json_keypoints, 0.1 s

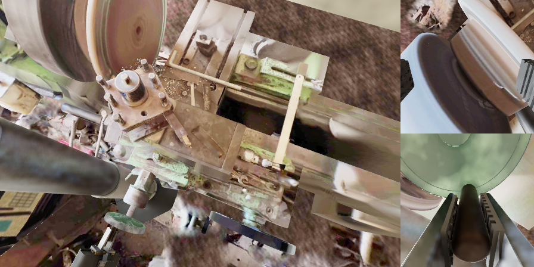R 65 -258 -12, 73 68 0, 39 -41 -83, 17. L 472 399 487, 2 1 -100, 2 -100 -1, 80. Camera 381 -296 771, 13 28 -95, 90 -43 0
{"right": {"points": [-23.4, -339.4, -12.4, 57.5, -250.2, 3.0, 71.6, -265.3, -27.2]}, "left": {"points": [469.0, 397.0, 607.1, 472.8, 348.8, 486.5, 471.2, 448.7, 487.9]}}

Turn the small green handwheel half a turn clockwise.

{"right": {"points": [-23.4, -339.4, -12.4, 57.7, -250.5, 2.4, 71.3, -265.0, -26.7]}, "left": {"points": [468.3, 399.8, 607.2, 472.0, 351.6, 486.6, 470.4, 451.6, 488.0]}}
